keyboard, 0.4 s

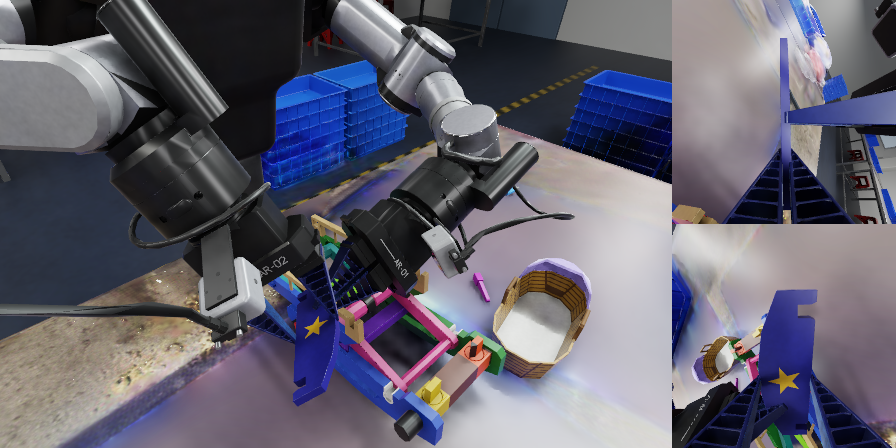R -25 338 273, 54 82 -17, -84 52 -18, 50. L -14 350 310, -69 32 -65, -54 -82 17, 8. Camera 550, 0 60 80, 100 0 0

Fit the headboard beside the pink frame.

R> d1 r1 z14 L> x8
